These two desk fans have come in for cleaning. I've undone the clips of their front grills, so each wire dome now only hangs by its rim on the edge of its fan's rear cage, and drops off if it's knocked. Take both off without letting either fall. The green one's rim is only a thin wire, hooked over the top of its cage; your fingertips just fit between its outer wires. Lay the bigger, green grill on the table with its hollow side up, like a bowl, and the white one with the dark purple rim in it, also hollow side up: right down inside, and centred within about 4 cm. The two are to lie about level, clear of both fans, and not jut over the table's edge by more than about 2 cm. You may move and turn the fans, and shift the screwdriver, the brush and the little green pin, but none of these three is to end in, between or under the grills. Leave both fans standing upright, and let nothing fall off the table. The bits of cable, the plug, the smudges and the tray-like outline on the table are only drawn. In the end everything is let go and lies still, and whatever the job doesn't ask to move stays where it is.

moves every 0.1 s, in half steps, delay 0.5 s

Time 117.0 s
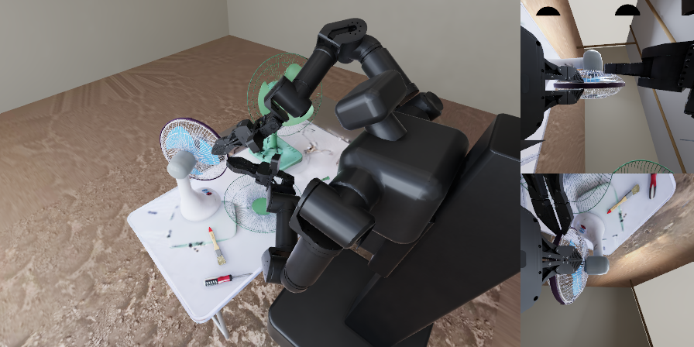C544 R458650433418557503445419520000e573568468 L469669441406489533532510594017e524676330

L497504497500492500500
L496504499500494500500
L496504499
L496504496
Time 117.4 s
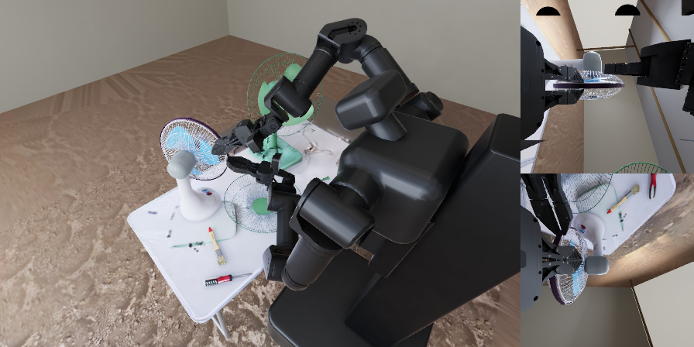C544 R458650433418557503445419520000e573568468 L469669441406488530529510595017e524676332

L496504496
L496504496
L496504496
L496504496
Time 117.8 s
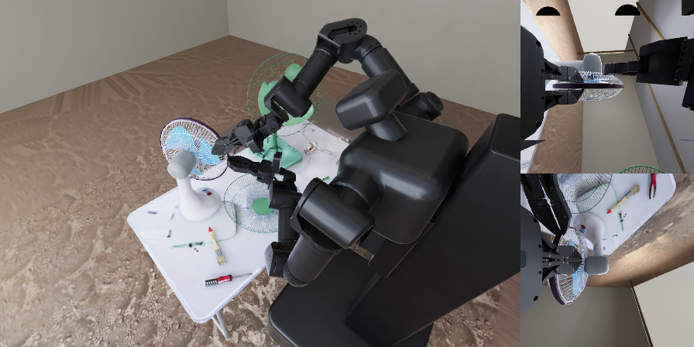C544 R458650433418557503445419520000e573568468 L469669441404487526525509596017e526677334

L496504496
L496504496
L496504496
L497504497
L497504497
L499504499
L499504499
L499504499
L499504499
L499504499
L499504499
L499504499
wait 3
L500502500499500499490
hold
L501502501
L501502504500498500490
L503500506
L504500507
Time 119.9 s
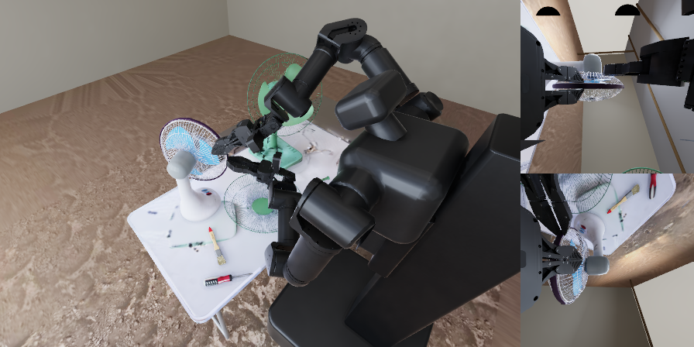C544 R458650433418557503445419520000e573568468 L469669440404487525524509597017e526677335

L504500507500498500490
L506498508
L506494508
L506494506
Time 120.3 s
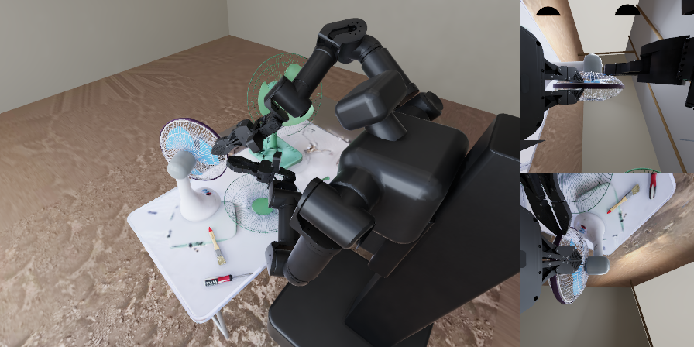C544 R458650433418557503445419520000e573568468 L469669440404487525524509597017e526677335

L504494504
L504494504
L506494506
L506494506
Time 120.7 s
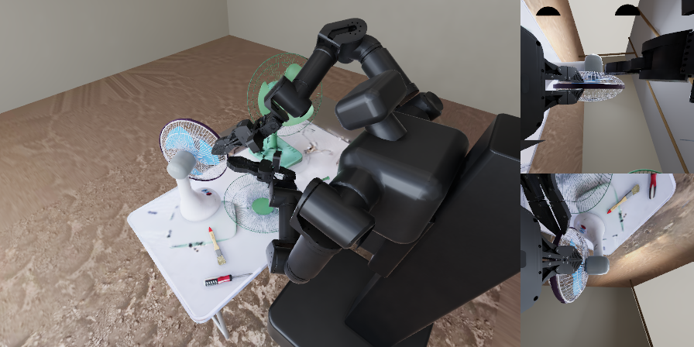C544 R458650433418557503445419520000e574568469 L469670441403488523522509597017e527676337

L504494504
L504494504
L506494506
L506494506
L504494504
L504494504
L506494506
L506494506
L504494504
L506494506
L506494506
L504494504
L506494506
L506494506
L506494506
L507492504
L507492504
L504494504
L504494504
L504494504
R525484500 L504494504
R549466498 L504494504
R548458500 L506494503
R551462505497500503500 L504494504
R559466511494500500500 L503496503
R557472514494500500500 L503496503
R557476517492500500500 L501496501
R565482522487500499500 L501496501
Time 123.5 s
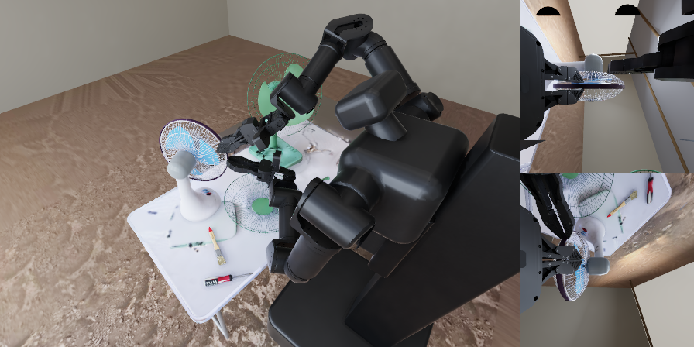C544 R463648432418557503444419521000e577566470 L469670441403488523522509597017e527676337

R568482528486500500500e598518541 L501496501
R541488518493500501500e562518525 L501496501
R541490518492502500500 L501496501
R557488522487500499500
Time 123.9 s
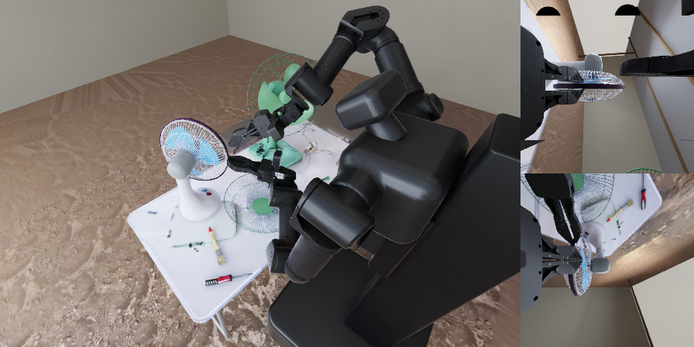C544 R476641434418557500445420524000e590562475 L469670441403488523522509597017e527676337

R567484529486502500500
R543490520492502500500
R544492518490500501500
R558494524486500500500
